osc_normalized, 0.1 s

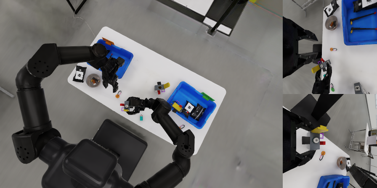R 318 63 72, -37 60 -71, 86 51 -1, 80. L 355 205 209, -34 1 -94, 3 -100 -2, 53. Camera 292 -82 1152, 15 9 -98, 52 -85 0

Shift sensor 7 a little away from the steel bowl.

[0.005, -0.001, -0.003, -0.001, 0.001, -0.005, 0.23, 0.000, 0.000, 0.000, 0.000, 0.000, 0.000, -0.01]
